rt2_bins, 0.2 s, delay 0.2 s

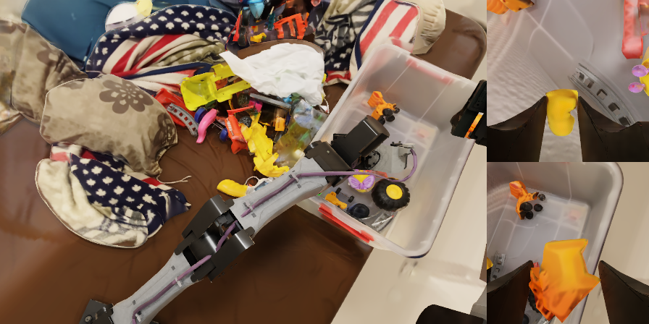R 567 -329 249, 80 1 -60, 1 -100 -1, 68. L 555 -141 60, 64 -38 -67, -77 -28 -58, 31. Camera 145 2 770, 38 12 -92, 29 -96 -1

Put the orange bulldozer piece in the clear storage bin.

0 132 129 128 129 129 124 174 128 128 128 129 128 128 191
